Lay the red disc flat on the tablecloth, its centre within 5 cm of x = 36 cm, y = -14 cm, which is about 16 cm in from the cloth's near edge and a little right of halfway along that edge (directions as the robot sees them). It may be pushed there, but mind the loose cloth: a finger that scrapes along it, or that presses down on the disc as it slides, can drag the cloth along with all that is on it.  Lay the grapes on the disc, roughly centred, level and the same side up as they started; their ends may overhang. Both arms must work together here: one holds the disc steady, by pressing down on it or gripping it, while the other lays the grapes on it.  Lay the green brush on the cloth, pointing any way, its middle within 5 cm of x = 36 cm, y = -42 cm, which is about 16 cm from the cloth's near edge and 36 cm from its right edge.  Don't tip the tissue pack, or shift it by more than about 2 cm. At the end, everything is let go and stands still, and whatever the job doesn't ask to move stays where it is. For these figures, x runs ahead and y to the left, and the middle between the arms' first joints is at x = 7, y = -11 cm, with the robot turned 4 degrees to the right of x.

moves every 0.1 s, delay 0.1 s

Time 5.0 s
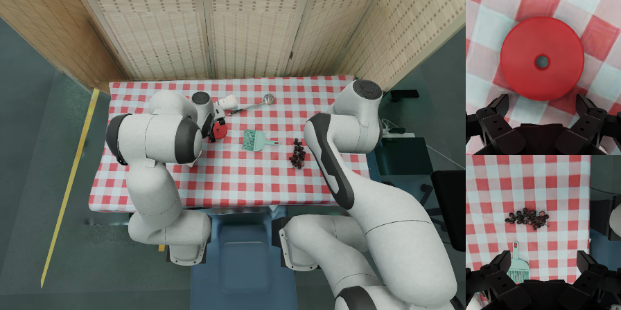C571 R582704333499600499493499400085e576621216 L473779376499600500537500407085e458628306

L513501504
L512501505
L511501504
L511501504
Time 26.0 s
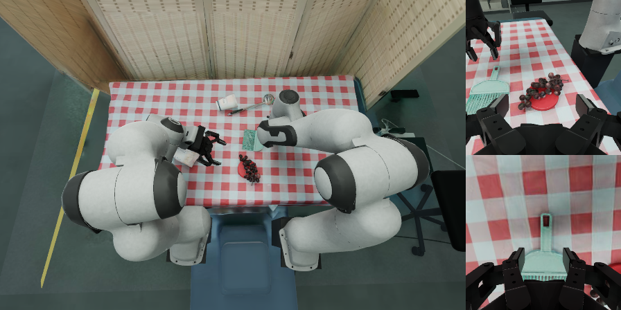C571 R551759365500600500487500401050e573618282 L494739334582554481477500403085e453613271

R501497497 L500502501
R501499497 L500502501
R501501497 L500502501
R500502497 L500502501
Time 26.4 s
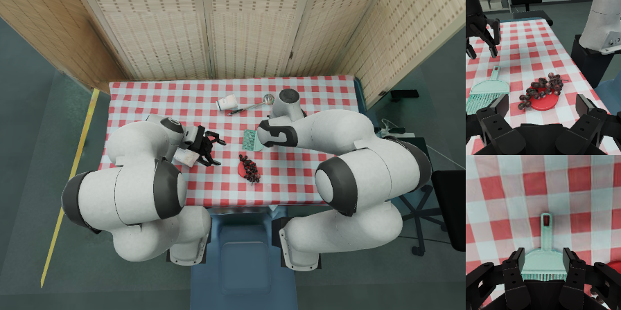C571 R551757365500600500486500401050e573617281 L494739334582554481477500403085e453613271

R500502498 L500502501
L500502501
L500502501
L500502501
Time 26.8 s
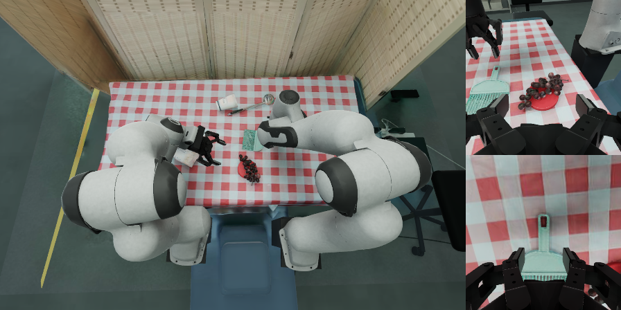C571 R552758364500600500486500401050e573617281 L494739334582554481477500403085e453613271

R499500502 L500502501
L500502501
L500502501
L500501502
L500500502
L500500503
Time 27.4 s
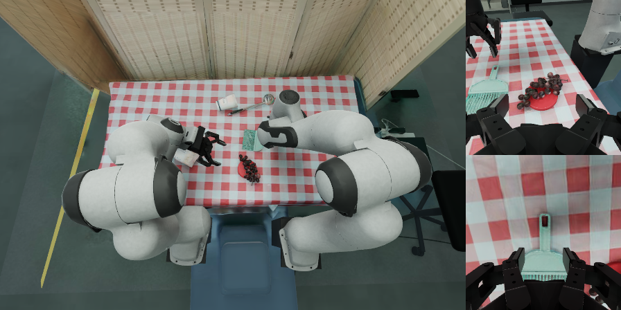C571 R552758364500600500486500401050e573617280 L494740333582553481477500403085e453613271

L500499503
L500500502
hold
hold
hold
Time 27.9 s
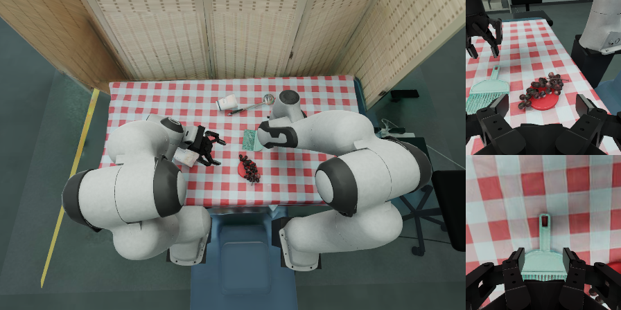C571 R552758364500600500486500401050e573617281 L494740334582554481477500403085e453613272

hold
R500515499
R500530498
R499542498
R499550498
R499546501
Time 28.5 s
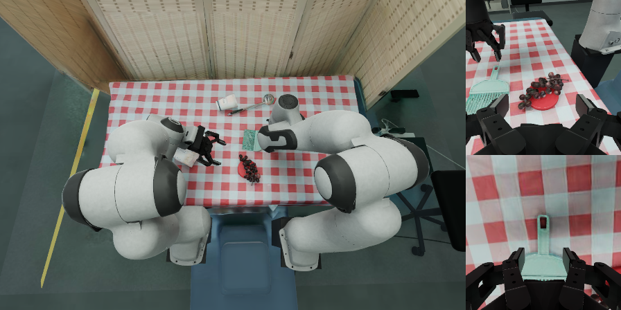C571 R551763363500600502486502401050e573618284 L494740334582553481477500403085e453613272

R500539503
R502528506
R502520508
R501515509
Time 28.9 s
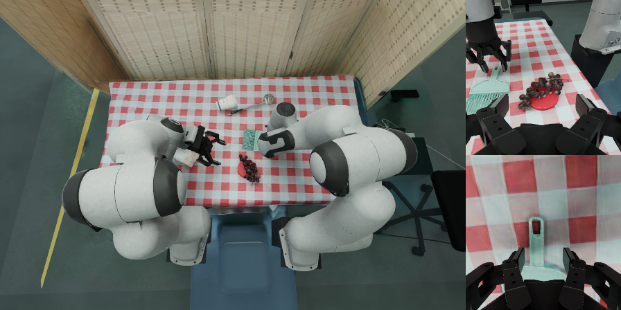C571 R551773361500600501486501401050e573622291 L494740334582553481477500403085e453613272

R501513510
R501511510
R501510509
R501510509
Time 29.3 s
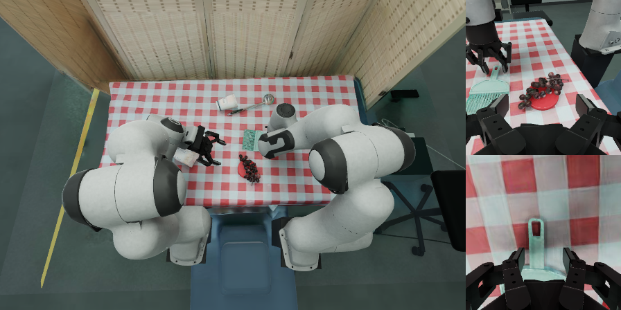C571 R551774361499600501486501401050e573623293 L494740334582553481477500403085e453613272

R501509509
R500509508
R500507506
R499504503499501500460
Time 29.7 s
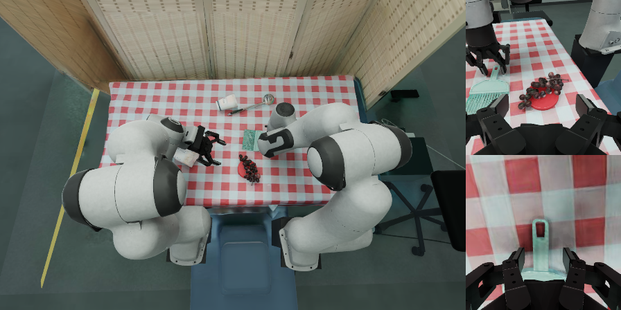C571 R551776363500600500486500401050e573624295 L494740334582553481477500403085e453613272

R500500501499501500460
R500497500500501500460
R500495498500500500467
R501495496500500500480
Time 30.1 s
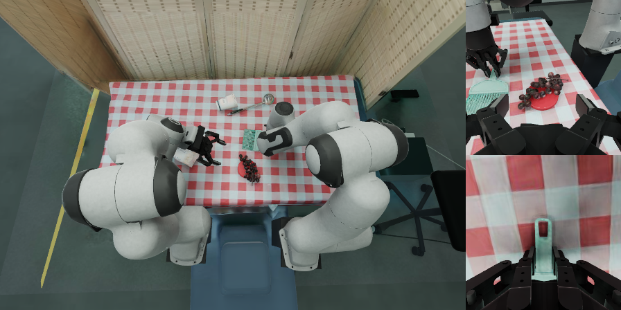C571 R551777364500600500486500401020e572625296 L494740334582553481477500403085e453613272

R501494496500500500479
R504479494500500500479
R506464492
R527457477500499500490
R548453460499498500490
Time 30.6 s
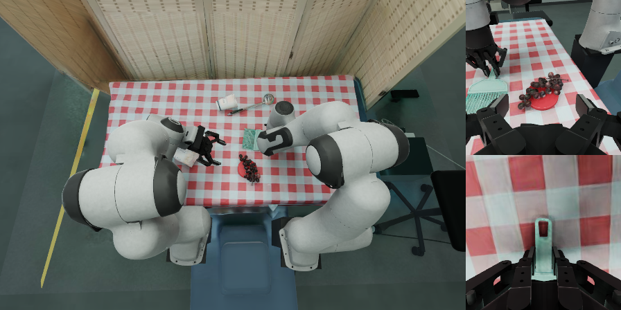C571 R552775364500600500486500401021e573624294 L494740334582553481477500403085e453613272

R567461442499497500490
R577472429499496500490
R579481423500496500490
R577486423500496501490
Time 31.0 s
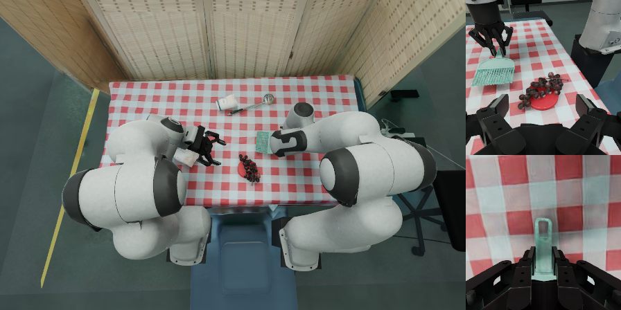C571 R570767355501600499488499401021e577618282 L494740334582553481477500403085e453613272

R573492426501496501490
R570495430502496501490
R558501440502497501490
R546505450502497501490
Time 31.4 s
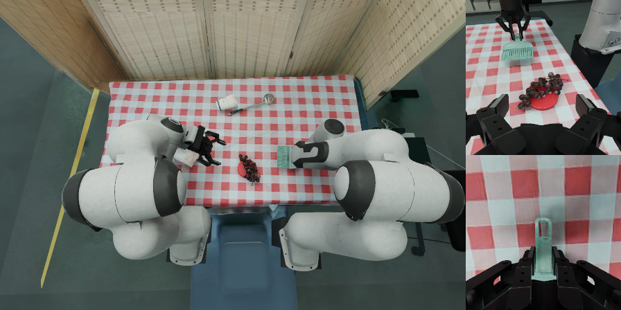C571 R595768337501600498492498400021e582614272 L494740334582553481477500403085e453613272

R525503466502497501490
R510499479502497501490
R500497487
R496496490
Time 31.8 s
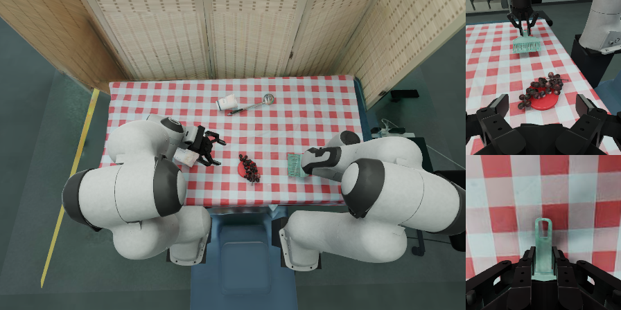C571 R605770329501600499493499400021e585614270 L494740334582553481477500403085e453613272

R496496490
R496496490
R497495491
R497494493
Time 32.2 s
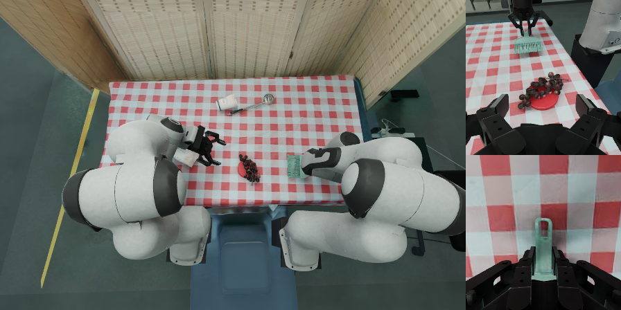C571 R604770328501600499494499400021e585614270 L494740334582554481477500403085e453613272

R498494496
R499495499
R500497500
hold
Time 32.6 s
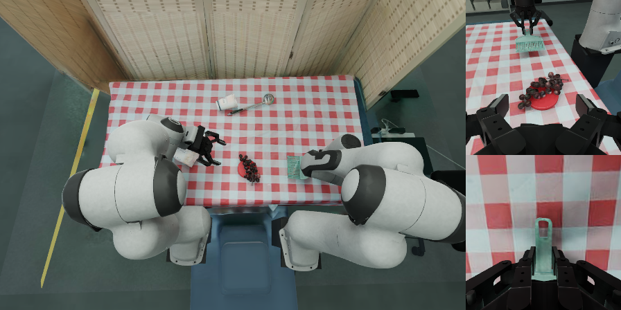C571 R604768326500600501495501400021e584613266 L494740334582554481477500403085e453613272

hold
R500502500
R500503500
R500503500
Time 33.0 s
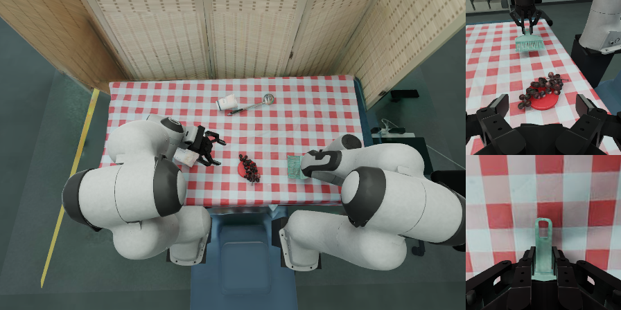C571 R604768326500600501494501400021e584613265 L494740334582554481477500403085e453613272

R500502500
R500502500
R501502501
R501502501
R501502502
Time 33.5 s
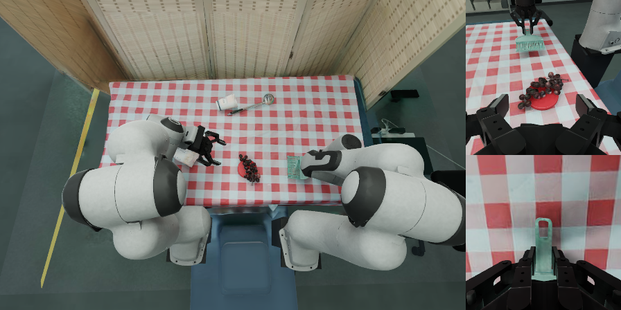C571 R604768326500600501494501400021e584613265 L494740334582554481477500403085e453613272

R501502502
R501502502
R501502502
R501502502
R501502501
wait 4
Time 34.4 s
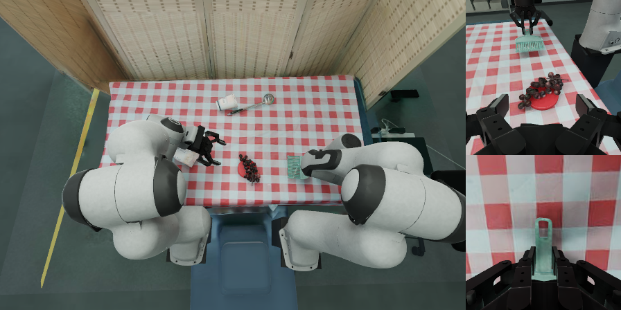C571 R604769326500600500494500400021e584613267 L494740334582554481477500403085e453613272

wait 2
R500507500
R500515500
R500519501
R500520501
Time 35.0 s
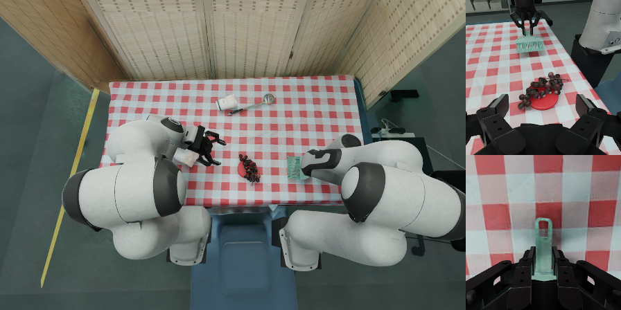C571 R604770326500600500494500400021e584614268 L494740334582554481477500403085e453613272

R499517502
R498514504
R497510505
R498508505
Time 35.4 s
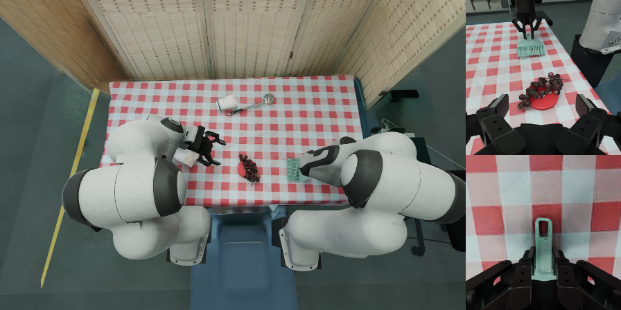C571 R604775325499600499494499400021e586616275 L494740334582554481477500403085e453613272

R498505504
R499502503
R499501503
R499500503
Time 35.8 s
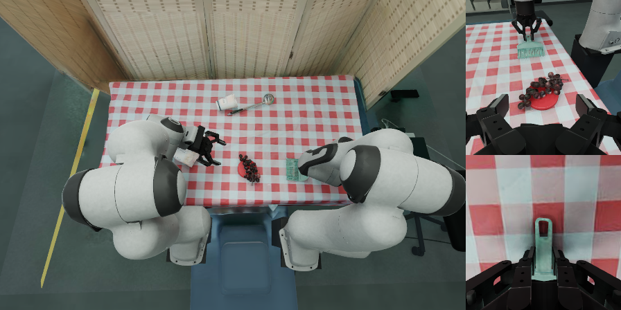C571 R604776326499600499494499400021e586616278 L494740334582554481477500403085e453613272

R499500503
R499500503
R499500502501500499524
R499500500500500499524
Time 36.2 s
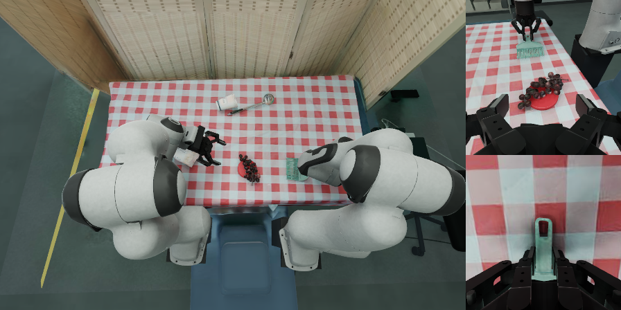C571 R604776326500600500494500400021e586617278 L494740334582554481477500403085e453613272

R499500500500500499524
R499500499500501500515
R500486499
R501473498
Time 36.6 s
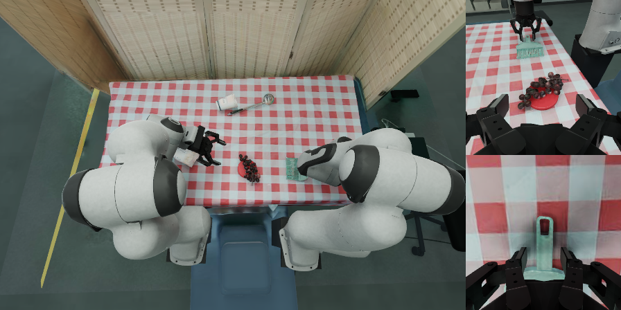C571 R604776327500600500495500400045e586616277 L494740334582554481477500403085e453613272

R507451502500501500511
R513430507500501500511
R524417514501500500529
R533413517502500499520
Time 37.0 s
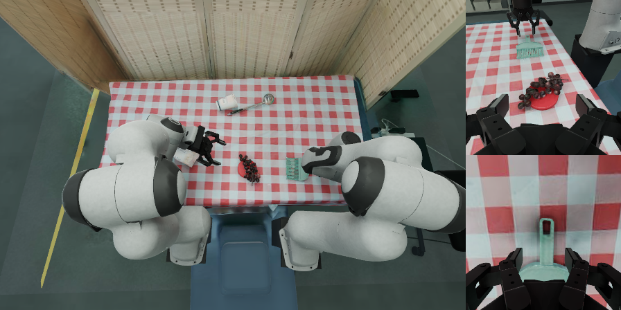C571 R606768329500600498495498400056e585614268 L494740334582554481477500403085e453613272

R533425513502500499528
R531441508501500499515
R520464500500499499510
R512481495
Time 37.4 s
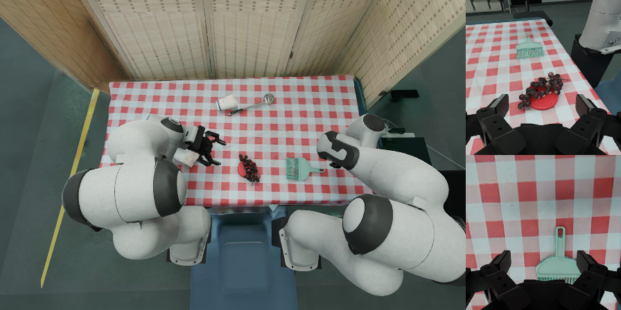C571 R614747336500600501493501400085e581612250 L494740334582554481477500403085e453613272

R506491491
R503493490498498500500
R503493490
R503493492
